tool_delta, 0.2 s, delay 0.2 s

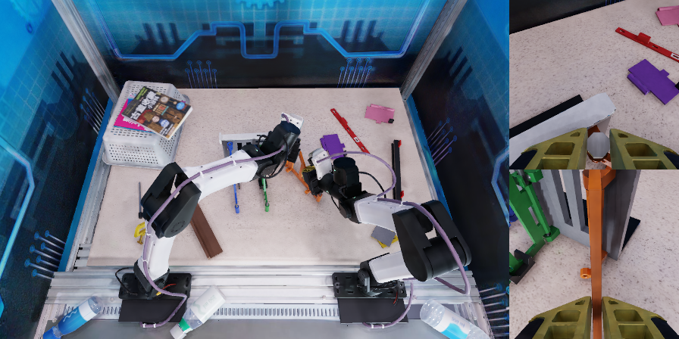R 159 874 486, -50 50 71, 82 0 58, 6. L 103 802 560, 37 56 74, 89 0 -45, 14. Camera 970, -1 87 49, 100 1 0

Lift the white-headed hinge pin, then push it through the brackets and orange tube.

R500500500500500500494 L495501504500501500498
